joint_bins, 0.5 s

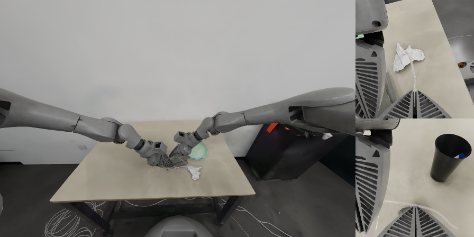R joints 44 -40 -123 -102 61 -15 23, 482 64 110, 5 62 -78, 100 2 8, 0. L joints -62 60 148 -120 -45 5 -21, 413 55 114, 8 -60 -79, -98 9 -16, 1. Base. Camera 49 24 676, 85 0 -53, 1 -100 1

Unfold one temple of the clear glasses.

125 137 132 131 133 124 124 0 128 128 128 128 128 128 128 0 128 128 128
